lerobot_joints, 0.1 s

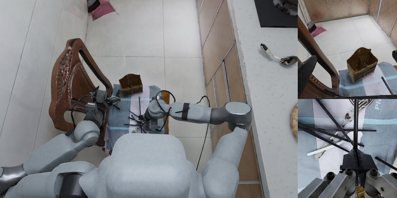R joints 3 62 -72 98 -38 13 -51, 370 56 142, 10 33 -94, -11 94 32, 5. L joints 74 -23 -14 -142 -71 20 -47, 452 213 417, 88 -11 -46, -13 -99 -1, 100. Camera 4 -3 1379, 38 1 -92, 5 -100 1
{"right_j1.pos": 3.3, "right_j2.pos": 61.9, "right_j3.pos": -72.1, "right_j4.pos": 98.4, "right_j5.pos": -38.0, "right_j6.pos": 13.3, "right_j7.pos": -51.3, "right_grip.pos": 5, "left_j1.pos": 73.8, "left_j2.pos": -23.5, "left_j3.pos": -14.4, "left_j4.pos": -142.0, "left_j5.pos": -71.4, "left_j6.pos": 19.6, "left_j7.pos": -47.0, "left_grip.pos": 100}

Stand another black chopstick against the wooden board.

{"right_j1.pos": 0.6, "right_j2.pos": 61.9, "right_j3.pos": -65.0, "right_j4.pos": 96.3, "right_j5.pos": -30.5, "right_j6.pos": 7.3, "right_j7.pos": -51.2, "right_grip.pos": 0, "left_j1.pos": 73.8, "left_j2.pos": -23.5, "left_j3.pos": -14.4, "left_j4.pos": -142.0, "left_j5.pos": -71.4, "left_j6.pos": 19.6, "left_j7.pos": -47.0, "left_grip.pos": 100}
